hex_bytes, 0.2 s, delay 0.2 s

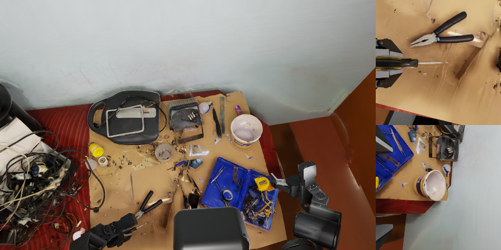R 360 1038 328, -25 58 77, 95 1 30, 107. L -258 1233 118, 31 94 14, 44 -1 -90, 22. Camera 1292, 0 89 45, 100 0 0

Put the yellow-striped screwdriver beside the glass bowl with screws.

8008008008008008000008B17298487F07E983CF87
